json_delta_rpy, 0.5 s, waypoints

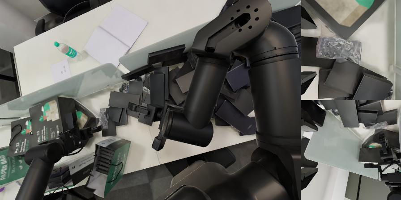R 355 -12 320, 79 50 -35, 21 32 92, 71. L 447 304 115, 10 -21 -97, -44 -89 15, 81. Camera 230 -123 877, 18 9 -98, -61 -77 -18

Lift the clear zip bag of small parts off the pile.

{"right": {"position": {"x": 0.0, "y": 0.6, "z": -0.2}, "grip": 0.66}, "left": {"position": {"x": -3.6, "y": 0.9, "z": -27.0}, "rotation": {"roll": 0.5, "pitch": 1.0, "yaw": 0.3}, "grip": 0.75}}
